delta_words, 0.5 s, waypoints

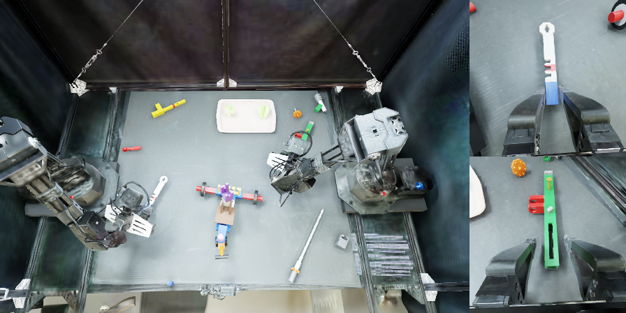R 232 941 436, 40 56 73, 89 -6 -44, 35. L -270 939 244, 28 73 63, 91 0 -41, 16. Camera 974, 1 91 42, 100 -2 0

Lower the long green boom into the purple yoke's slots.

R right 9 down 14 away 15 tipright 1 L right 0 close 16
